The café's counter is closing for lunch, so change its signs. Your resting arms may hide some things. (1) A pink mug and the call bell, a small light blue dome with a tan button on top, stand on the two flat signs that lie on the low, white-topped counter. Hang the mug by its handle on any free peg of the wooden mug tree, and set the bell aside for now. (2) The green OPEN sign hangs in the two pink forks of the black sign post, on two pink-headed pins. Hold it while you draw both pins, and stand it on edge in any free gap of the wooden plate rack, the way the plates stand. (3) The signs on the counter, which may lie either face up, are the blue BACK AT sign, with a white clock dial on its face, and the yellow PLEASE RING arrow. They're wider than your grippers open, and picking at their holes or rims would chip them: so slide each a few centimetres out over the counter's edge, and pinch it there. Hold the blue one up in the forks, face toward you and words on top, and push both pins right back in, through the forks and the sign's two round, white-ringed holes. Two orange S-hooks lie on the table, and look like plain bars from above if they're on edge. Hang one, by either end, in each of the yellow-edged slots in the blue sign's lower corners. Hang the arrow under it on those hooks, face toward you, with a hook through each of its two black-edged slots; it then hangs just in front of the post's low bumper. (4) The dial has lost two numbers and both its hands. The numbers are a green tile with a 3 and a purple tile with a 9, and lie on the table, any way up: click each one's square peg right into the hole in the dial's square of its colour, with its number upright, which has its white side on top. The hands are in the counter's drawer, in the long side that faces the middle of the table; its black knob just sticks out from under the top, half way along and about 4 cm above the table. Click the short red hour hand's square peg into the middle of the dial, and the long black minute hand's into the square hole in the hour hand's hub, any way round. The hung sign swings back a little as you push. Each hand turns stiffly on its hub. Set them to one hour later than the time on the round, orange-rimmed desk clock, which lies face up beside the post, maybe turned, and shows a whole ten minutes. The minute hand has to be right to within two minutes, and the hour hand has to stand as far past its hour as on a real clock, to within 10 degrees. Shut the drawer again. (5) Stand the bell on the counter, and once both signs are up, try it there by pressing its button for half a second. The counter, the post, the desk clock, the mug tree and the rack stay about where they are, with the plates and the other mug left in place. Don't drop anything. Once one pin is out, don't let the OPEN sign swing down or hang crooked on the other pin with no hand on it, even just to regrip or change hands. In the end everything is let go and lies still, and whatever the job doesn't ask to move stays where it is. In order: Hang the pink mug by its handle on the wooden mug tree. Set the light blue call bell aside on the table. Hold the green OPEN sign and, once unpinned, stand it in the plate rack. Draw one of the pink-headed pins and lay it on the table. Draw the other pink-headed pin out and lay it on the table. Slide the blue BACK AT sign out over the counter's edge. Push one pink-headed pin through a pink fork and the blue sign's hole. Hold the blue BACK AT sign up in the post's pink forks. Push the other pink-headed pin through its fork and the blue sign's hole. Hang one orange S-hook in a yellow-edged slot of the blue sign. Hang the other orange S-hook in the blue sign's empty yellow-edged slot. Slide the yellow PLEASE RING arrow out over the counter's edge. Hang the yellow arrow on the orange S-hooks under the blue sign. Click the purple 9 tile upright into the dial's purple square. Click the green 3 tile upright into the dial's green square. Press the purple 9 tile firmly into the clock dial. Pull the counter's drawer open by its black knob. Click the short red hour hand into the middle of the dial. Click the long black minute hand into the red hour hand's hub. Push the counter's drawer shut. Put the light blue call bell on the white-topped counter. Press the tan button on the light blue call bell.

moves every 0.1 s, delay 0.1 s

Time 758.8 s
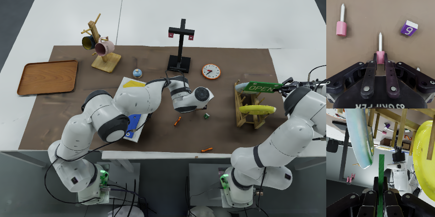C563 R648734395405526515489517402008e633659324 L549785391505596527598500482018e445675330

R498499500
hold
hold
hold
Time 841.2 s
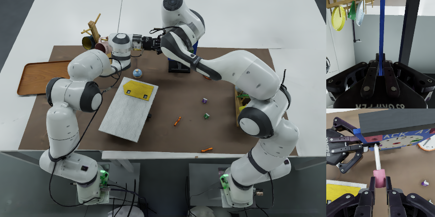C563 R513698436505595532598501480018e587657326 L516717456600508495505503600008e412673352

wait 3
R498499502
R497499504499498501490
R497499504
R497498504
R497498504
R496498503
R496498503
R496498503
R496499503
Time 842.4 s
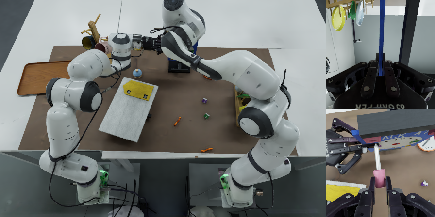C563 R513697436505595532598501481018e587657326 L516717456600508495505503600008e412673352

R496500503
R496502502
R496503501
R497503500
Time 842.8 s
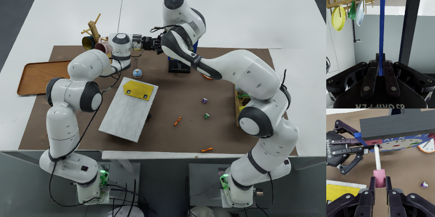C563 R513697437505595532598501482018e587657327 L516717456600508495505503600008e412673352

R497502499
R497501498
R497500497
R498499497
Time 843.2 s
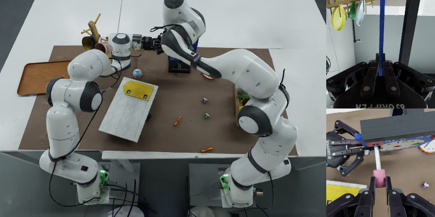C563 R512698438504595531598502482018e586658328 L516717456600508494505503600008e412673352

R499499497
hold
hold
hold
